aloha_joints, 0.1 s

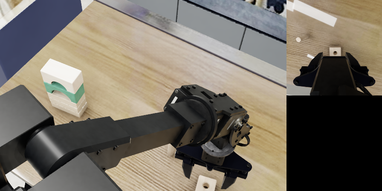R joints -16 6 33 1 50 -29, 260 -76 53, 2 0 -100, 21 -98 1, 46. Camera 5 -121 584, 50 30 -81, 52 -86 0
[-0.284, 0.097, 0.571, 0.016, 0.876, -0.504, 0.83]

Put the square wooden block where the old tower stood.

[-0.293, 0.149, 0.587, 0.024, 0.824, -0.507, 0.84]
